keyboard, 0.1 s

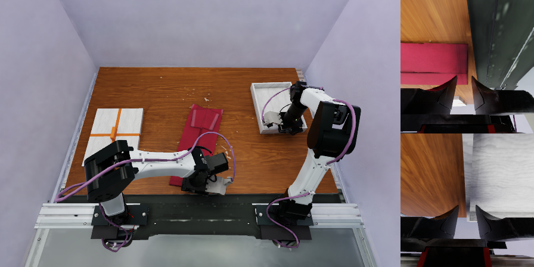R 424 814 484, 0 100 -2, -6 2 100, 44. L -33 815 231, 1 100 0, -20 0 -98, 36. Camera 844, 1 87 49, 100 -2 0

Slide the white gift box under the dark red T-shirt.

R> x1 L> x1
